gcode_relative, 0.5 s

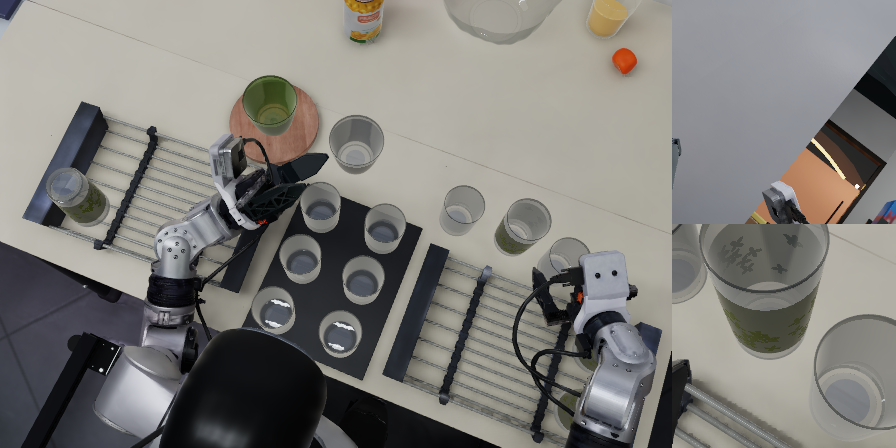R 348 -270 148, 69 41 -60, 52 -86 1, 79. L 309 76 253, 47 -66 58, -77 1 64, 82. Camera 41 -69 1020, 27 11 -95, 38 -93 0

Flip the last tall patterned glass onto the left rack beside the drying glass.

T1 G91 G1 X25.0 Y25.5 Z-1.6 A0.7 B-0.6 C0.3 S79.9
T2 G91 G1 X0.0 Y0.0 Z0.0 A0.0 B0.0 C0.0 S82.6
